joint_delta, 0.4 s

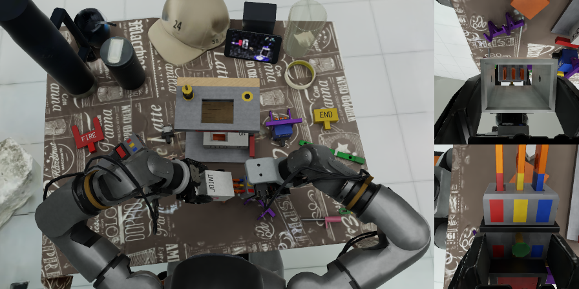R joints -82 -75 75 -21 54 30 60, 216 -74 124, -18 50 -85, 98 14 -12, 44. L joints -97 67 -53 -23 89 -78 32, 208 35 193, -3 -56 -83, 98 14 -13, 53. Camera 103 1 873, 27 2 -96, 1 -100 -2

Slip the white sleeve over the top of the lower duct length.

R500500500500500500500456 L496501487507491513497459
